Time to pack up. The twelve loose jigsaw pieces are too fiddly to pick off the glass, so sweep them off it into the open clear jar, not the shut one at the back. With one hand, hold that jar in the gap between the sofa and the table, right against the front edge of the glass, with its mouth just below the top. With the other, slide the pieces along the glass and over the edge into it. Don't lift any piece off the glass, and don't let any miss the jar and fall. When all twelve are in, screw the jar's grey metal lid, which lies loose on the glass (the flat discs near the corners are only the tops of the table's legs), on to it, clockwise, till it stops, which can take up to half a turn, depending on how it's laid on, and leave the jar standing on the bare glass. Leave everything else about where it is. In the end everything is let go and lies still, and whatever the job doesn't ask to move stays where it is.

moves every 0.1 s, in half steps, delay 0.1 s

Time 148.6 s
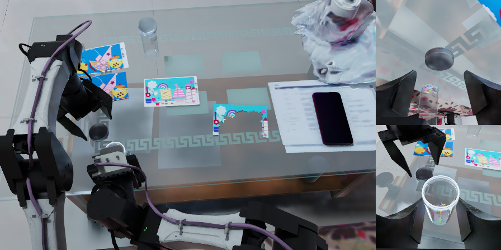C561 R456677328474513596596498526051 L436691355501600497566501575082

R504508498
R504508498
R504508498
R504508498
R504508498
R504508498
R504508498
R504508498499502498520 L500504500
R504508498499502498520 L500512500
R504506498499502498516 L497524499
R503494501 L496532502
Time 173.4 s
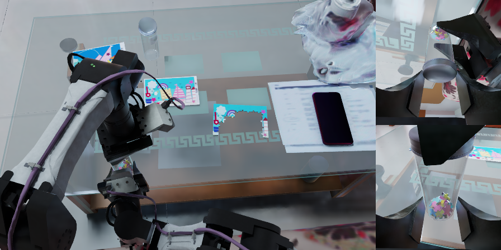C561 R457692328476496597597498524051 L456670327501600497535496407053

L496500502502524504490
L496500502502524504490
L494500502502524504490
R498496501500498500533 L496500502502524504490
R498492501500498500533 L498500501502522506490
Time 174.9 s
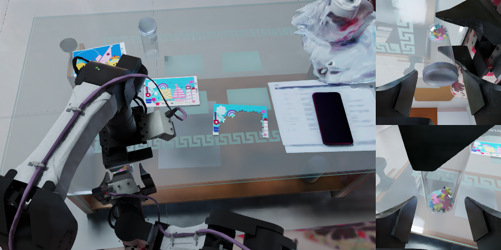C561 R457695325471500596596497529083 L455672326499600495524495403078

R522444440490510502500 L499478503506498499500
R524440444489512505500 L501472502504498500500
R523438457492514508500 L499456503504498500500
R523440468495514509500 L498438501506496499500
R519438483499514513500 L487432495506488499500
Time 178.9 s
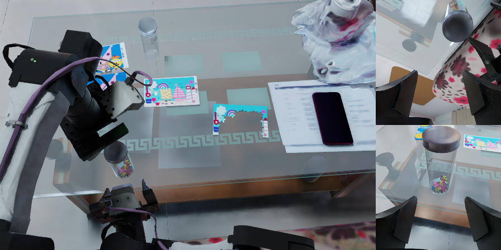C561 R461686313474509596596497526083 L444653325501599513556511418078

hold
hold
hold
hold
hold
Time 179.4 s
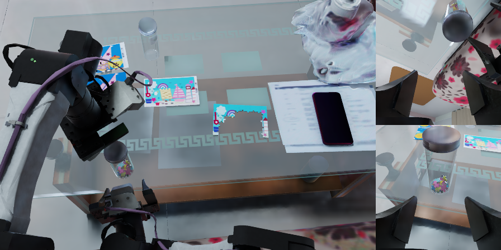C561 R460686313474509596596497526083 L444653325501599513556511418078

done
